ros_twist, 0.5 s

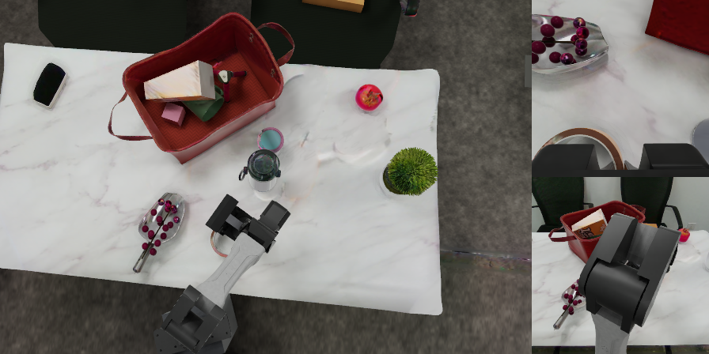R 243 -187 58, 48 40 -78, 65 -76 1, 9. Camera 109 -229 1534, 16 -4 -99, -25 -97 0

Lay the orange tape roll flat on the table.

twist: {linear: {x: -0.001, y: 0.003, z: -0.032}, angular: {x: 0.01, y: 0.00, z: 0.01}}
gripper: {position: 0.000}
